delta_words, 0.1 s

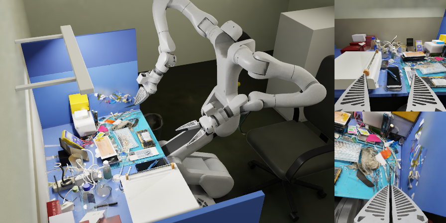R -182 1140 1760, -54 84 -3, -44 -25 86, 2. L 76 1066 1329, -86 39 -32, -34 1 94, 119. Camera 1228, 0 56 83, 100 0 0

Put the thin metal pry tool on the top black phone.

R left 11 down 1 near 11 ccw 2 tipleft 1 close 2
